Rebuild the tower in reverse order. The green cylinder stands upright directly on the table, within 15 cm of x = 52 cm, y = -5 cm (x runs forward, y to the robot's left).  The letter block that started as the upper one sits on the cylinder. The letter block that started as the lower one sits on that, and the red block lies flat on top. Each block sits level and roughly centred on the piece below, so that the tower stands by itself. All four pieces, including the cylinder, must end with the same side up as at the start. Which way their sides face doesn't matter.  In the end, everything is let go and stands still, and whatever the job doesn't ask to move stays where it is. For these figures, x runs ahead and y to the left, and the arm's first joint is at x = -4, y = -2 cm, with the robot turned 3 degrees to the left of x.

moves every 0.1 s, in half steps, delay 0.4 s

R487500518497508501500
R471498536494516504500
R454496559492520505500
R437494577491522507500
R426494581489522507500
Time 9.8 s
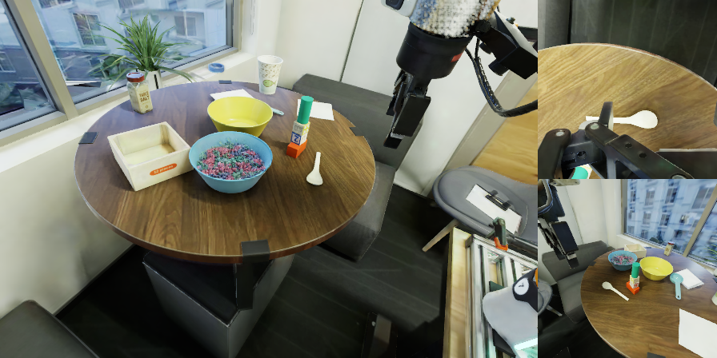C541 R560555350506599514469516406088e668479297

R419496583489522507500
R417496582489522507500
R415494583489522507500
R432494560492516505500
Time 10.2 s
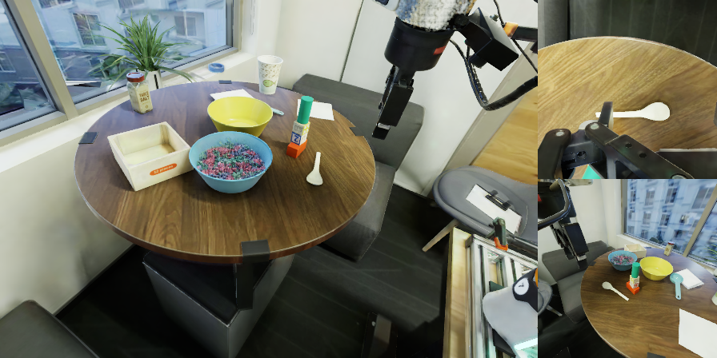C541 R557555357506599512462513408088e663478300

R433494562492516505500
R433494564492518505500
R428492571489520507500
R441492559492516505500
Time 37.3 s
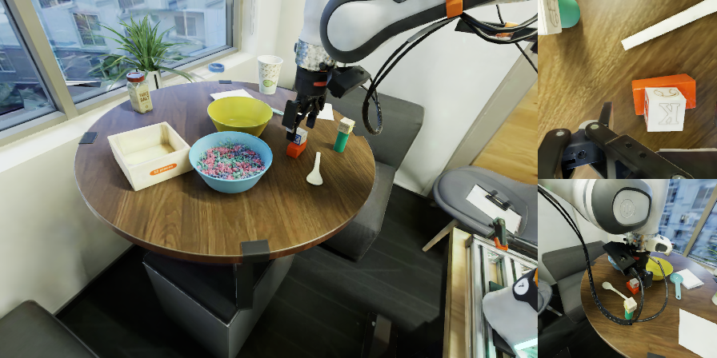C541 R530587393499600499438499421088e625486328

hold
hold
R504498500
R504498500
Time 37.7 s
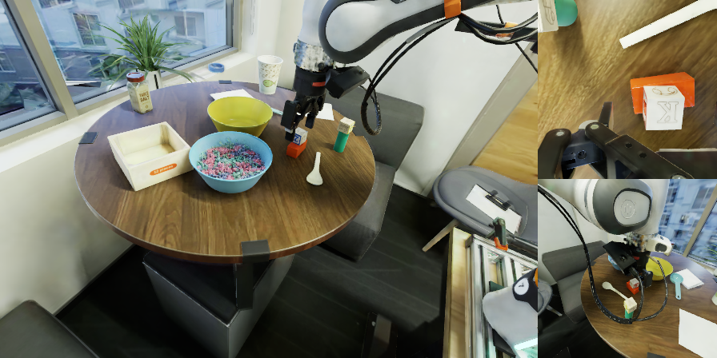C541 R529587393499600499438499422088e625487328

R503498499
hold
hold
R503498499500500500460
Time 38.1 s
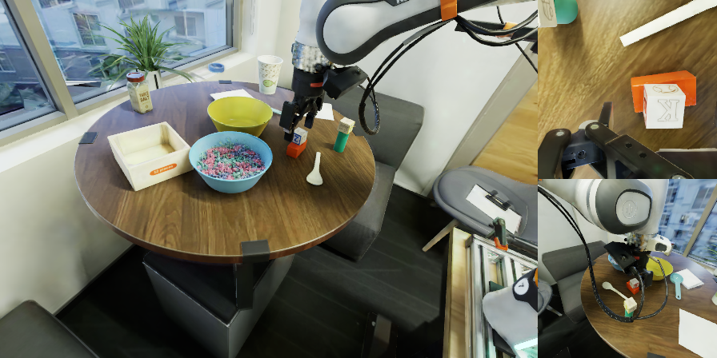C541 R529588393500600500438500422088e624487329

R503500499500500500460
R503498499500500500460
R503498499500500500460
R503498499500500500460
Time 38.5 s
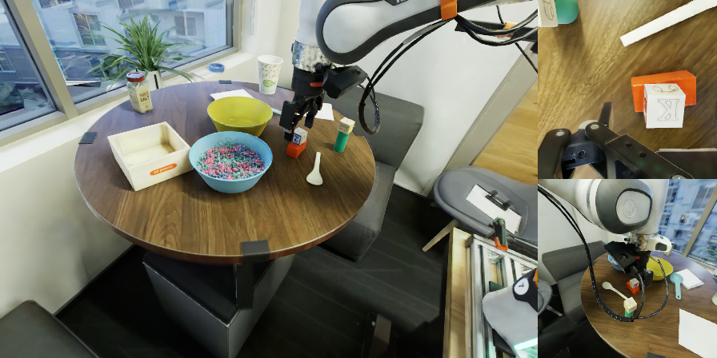C541 R529587393500600500438500422086e624487329

R503498499500500500460
R503498499500500500460
R503500499500500500464
R503500497500500500470
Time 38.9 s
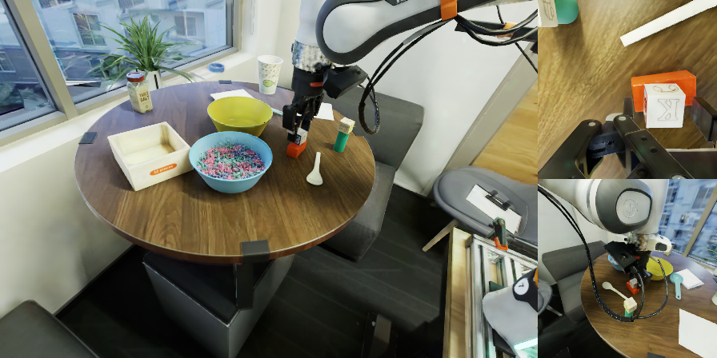C541 R529587393500600500438500422051e624487329

R503498499500500500470
R503488499500500500470
R503476499
R511450500
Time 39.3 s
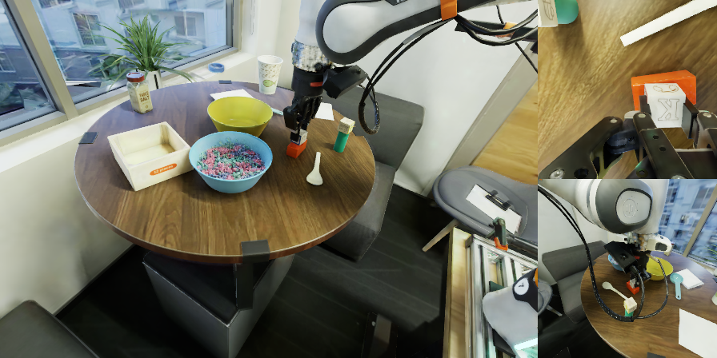C541 R529587393500600500438500422030e624487329

R519428501
R554408505
R585396513
R607412517
R616434516
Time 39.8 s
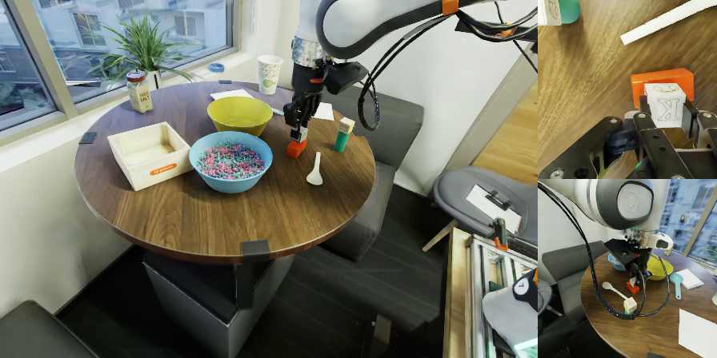C541 R529583394501600500438500422030e626486328

R610460510499494502490
R590482500499494502490
R576500497499492504490
R566510495499492504490
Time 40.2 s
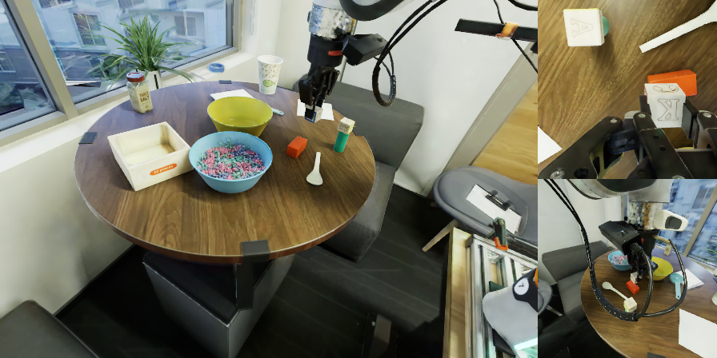C541 R537571396501600500435501424030e631484325

R559516497499492504490
R552516498499494504490
R543514499500494504490
R532510499502492507490
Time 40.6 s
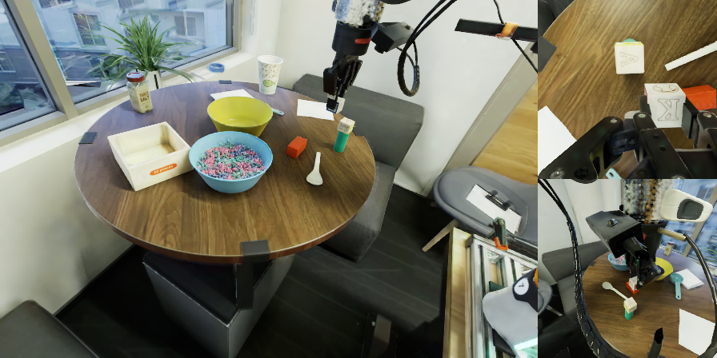C541 R549566398502600500435501424030e638481321

R524512498502492507490
R520516499502492507490
R517520500502494507490
R515524501502494507490
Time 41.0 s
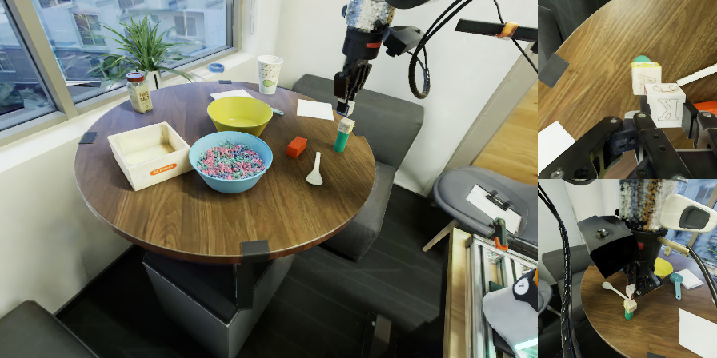C541 R555568399503600499435501424030e641480320

R515522501502494507490
R513516501502494507490
R510510502502494507490
R510506502502494507490
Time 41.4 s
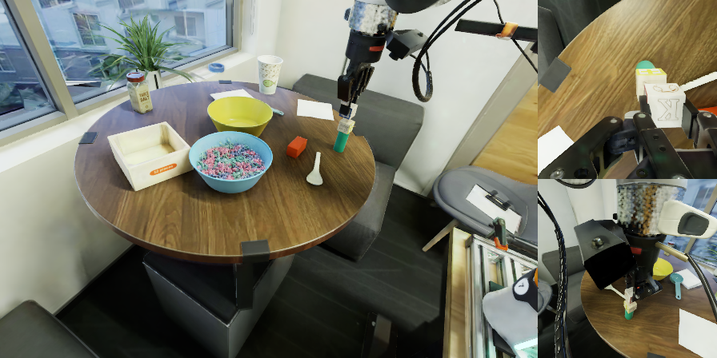C541 R557570398503600499435501424030e642480319

R508504501502492507490
R508504501502492507490
R508504501502494507490
R508504501502494507490
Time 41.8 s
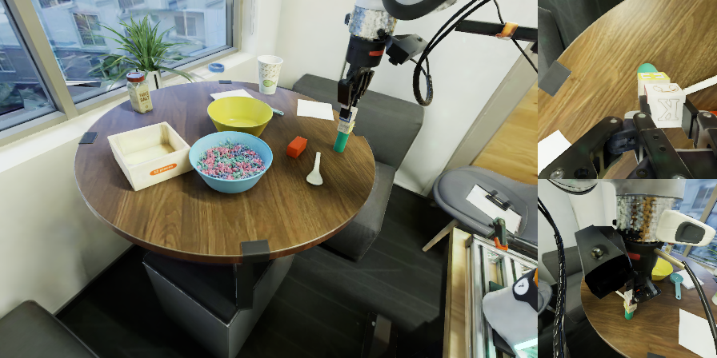C541 R558571398503600499435501424030e642480319

R508504501502494507490
R508504501502494507490
R508504501502494507490
R508504501502494507490
R509502499502496507490
R505502498500496504490
R502500494
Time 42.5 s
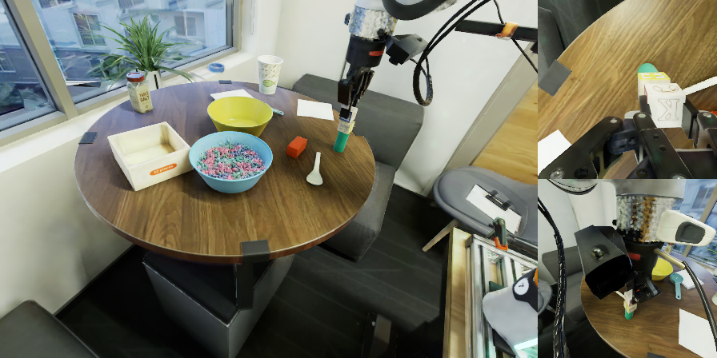C541 R558571398503600499436501423030e642480319

R498500495
R497500497
R495500496
R494500498
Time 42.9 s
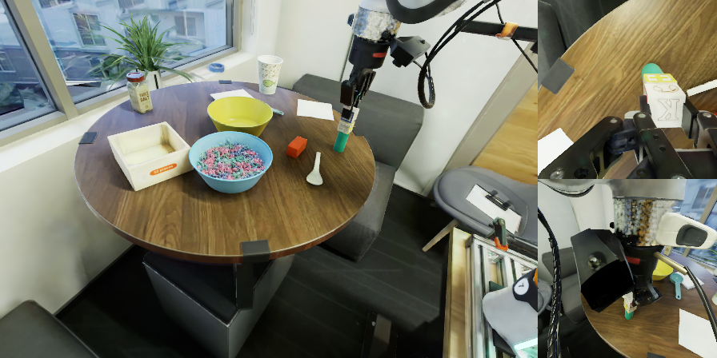C541 R559572399502600500437501422030e643479318

R495500496
R497500497
R497500497
R495500496
R494500498
R494500498
R494500498
R494504498
R493508497
R493508495499500502540
R493506495499500502540
R493504495499500502540
R493502495499500502540
R493496495497500501540
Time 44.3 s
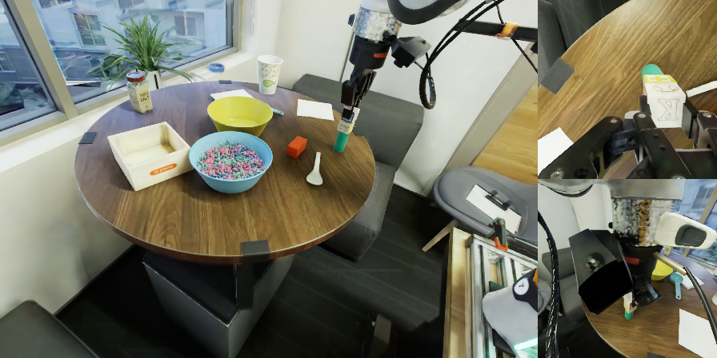C541 R559572399501600500438501422030e644479318

R493490495497500501531
R491472495497498501522
R489456494497496501513
R462450488497494501500
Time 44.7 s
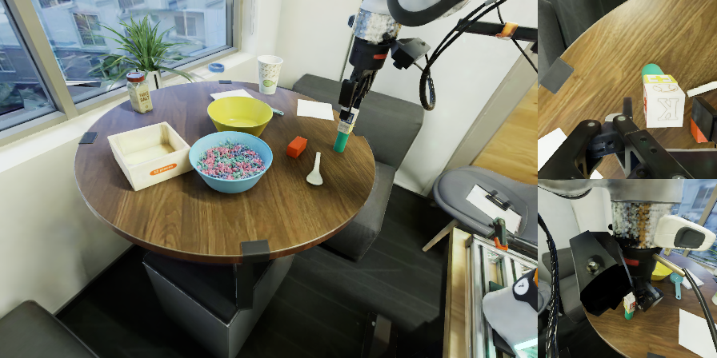C541 R559572399501600501438501422061e644479318

R435450480496492499500
R436464478494494498500
R425496478494494498500
R419526482493496497500
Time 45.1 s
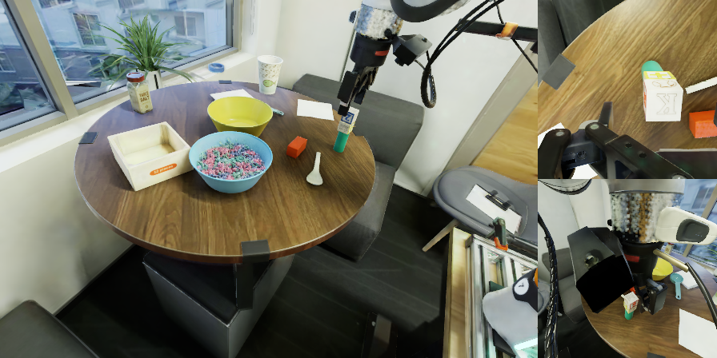C541 R559570399500600502439501421088e644479318

R420540485493498495500
R415556487495500496500
R412566490496500499500
R417564492
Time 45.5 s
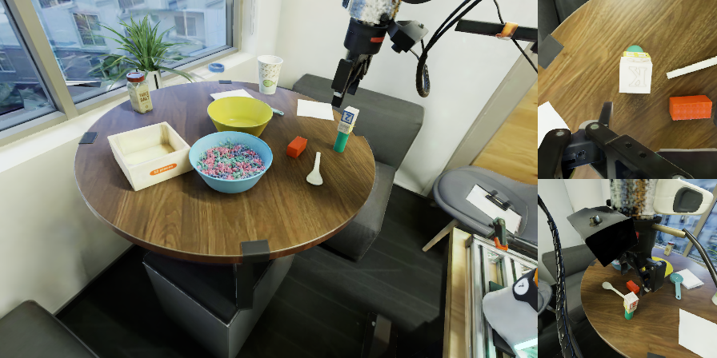C541 R551565396499600503443501418088e643479318

R424570492496502499500
R429572495496502499500
R434570494498502499500
R448552497
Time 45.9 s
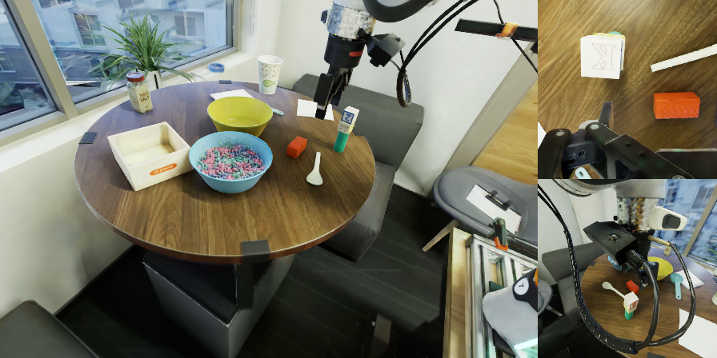C541 R541574393500600501447501415088e636482322

R456546496498502499500
R464540499
R467538498
R468536499498502499500
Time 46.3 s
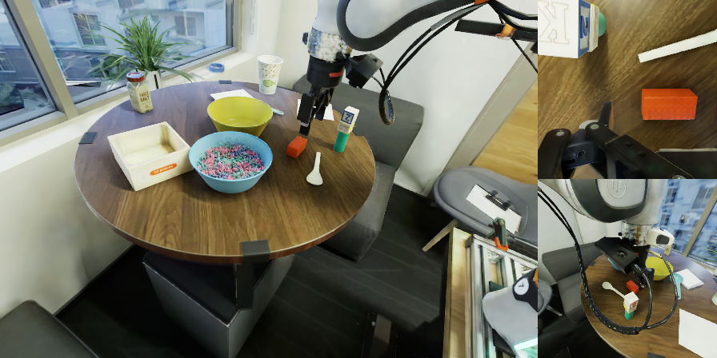C541 R535582392500600501448501414088e630484325

R471534498
R473524498
R477522500
R477520498
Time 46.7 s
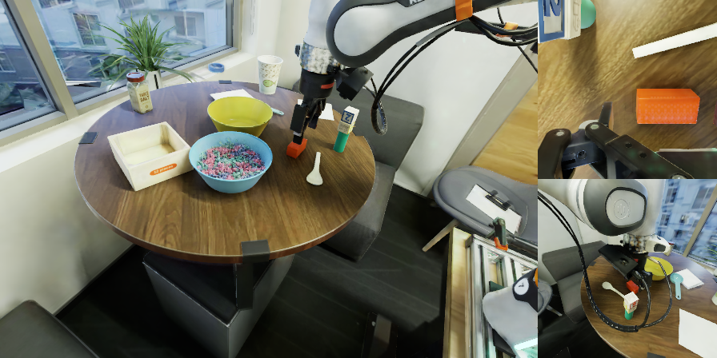C541 R533588392500600500449500414088e627485327

R479522499
R479526499
R480524497
R482518497
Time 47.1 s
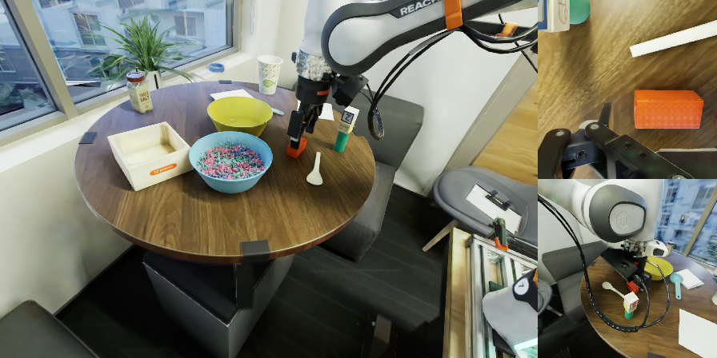C541 R532591392500600500450500414088e625486328

R482514495
R484508496
R484508496
R484508496
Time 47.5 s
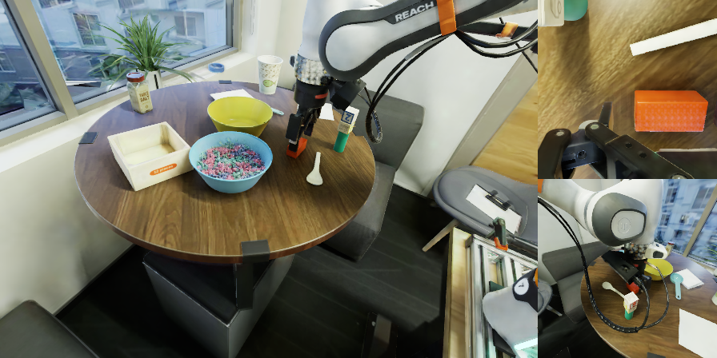C541 R531594392500600500450500414088e624487329

R484508496
R484508496
R484508496
R484506496
R485504499
R489502500
R493500502
R495498502
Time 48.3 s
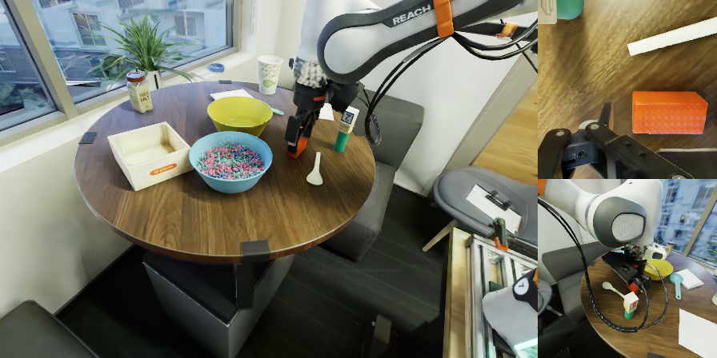C541 R530595392500600500450500414088e624487329

R497498503
R497498503
R497498503
R497498503
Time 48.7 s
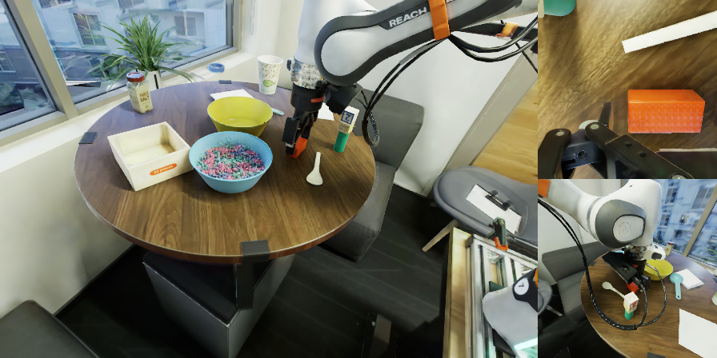C541 R529595392500600500449500414088e623488329

R497498503
R497498501
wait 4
R501500498500500500460
R501500498500500500460
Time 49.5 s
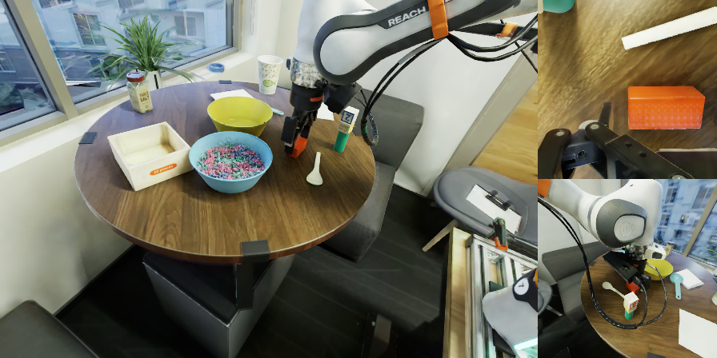C541 R529595392500600500448500414088e623488330

R503500499500500500460
R501500498500500500460
R501500498500500500460
R503500499500500500460
R503488499500500500460
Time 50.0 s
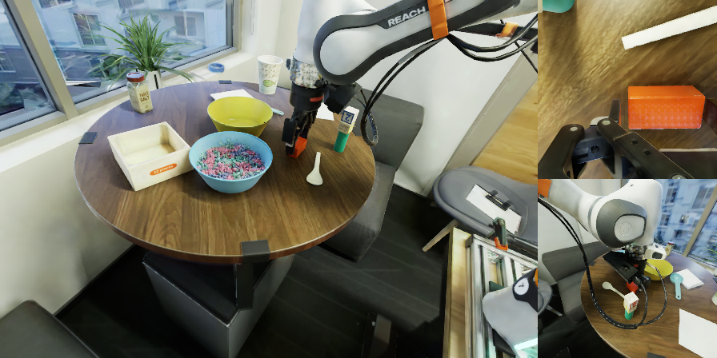C541 R529595392500600500448500414070e623488330

R503476499500500500460
R503452499
R507432498
R520402497
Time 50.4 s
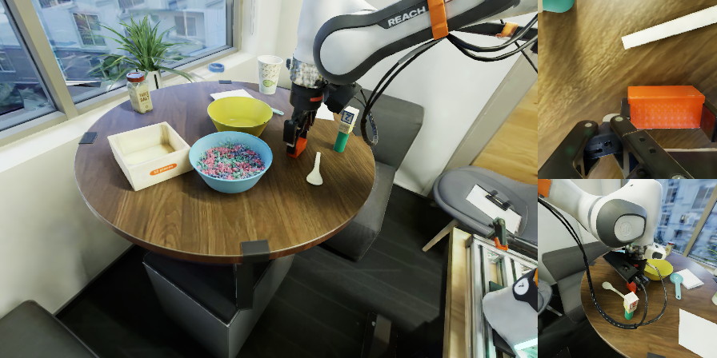C541 R529595392500600500448500414060e623488330

R533378498
R553368501
R571366505
R590378511
